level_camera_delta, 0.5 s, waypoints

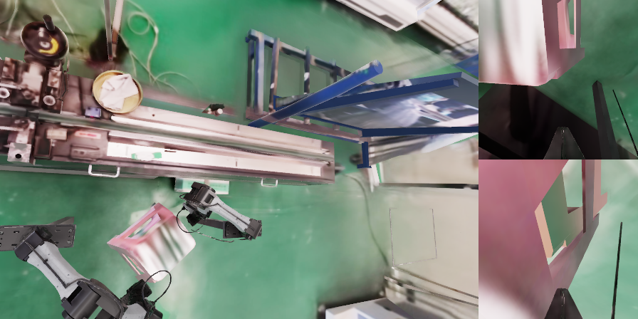R 448 1457 -114, -16 90 -40, 78 36 51, 0. L 144 1197 -354, 7 99 15, -79 15 -59, 0. Camera 1100, 47 87 17, 88 -47 0

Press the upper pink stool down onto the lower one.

R499505495498499501500 L500500500499500499500
